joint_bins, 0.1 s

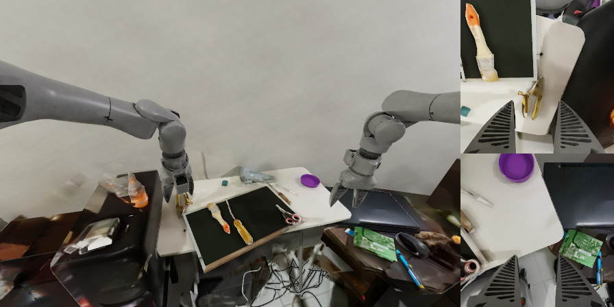R joints 58 -49 -130 -58 141 -66 -25, 572 -417 91, 10 -2 -99, -15 -99 1, 76. L joints -63 40 131 -95 7 -10 -59, 601 221 109, 26 11 -96, -43 90 -1, 83. Base. Camera 44 27 616, 87 -1 -49, -1 -100 1

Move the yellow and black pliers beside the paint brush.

128 128 128 128 128 128 128 165 134 121 127 149 134 112 136 175 128 128 128
